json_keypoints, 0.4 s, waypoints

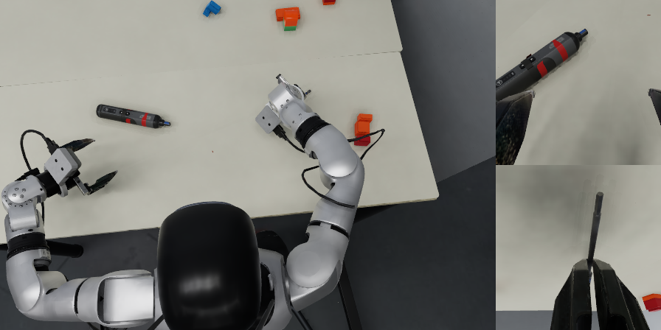R 405 -198 41, 35 -32 -88, 81 58 11, 3. L 286 248 91, 53 -73 -44, -84 -53 -14, 81. Camera 21 -33 880, 27 -4 -96, -9 -100 1
{"right": {"points": [362.6, -159.6, 146.9, 395.7, -204.5, 40.1, 413.9, -191.4, 42.6]}, "left": {"points": [222.7, 335.2, 143.9, 244.0, 221.3, 84.4, 328.8, 275.1, 98.2]}}

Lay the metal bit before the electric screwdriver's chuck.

{"right": {"points": [340.4, -115.2, 153.7, 391.1, -141.9, 47.8, 398.0, -123.1, 48.3]}, "left": {"points": [222.8, 335.2, 144.0, 243.8, 221.2, 84.4, 329.0, 275.1, 98.2]}}
